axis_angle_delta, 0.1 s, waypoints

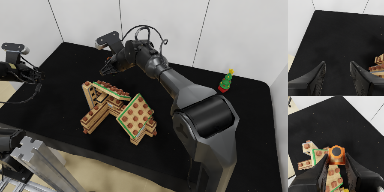R 327 80 265, 35 60 -72, 87 -49 2, 30. L 232 353 226, 65 12 -75, 18 -98 0, 49. Camera -133 -193 736, 60 20 -77, 32 -95 0

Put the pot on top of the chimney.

right position: -2.2 3.9 -0.2; rotation: 0.07 0.04 1.00 6.8; gripper: 0.0
left position: 0.0 0.0 0.0; rotation: -0.83 0.29 0.47 0.5; gripper: 4.9
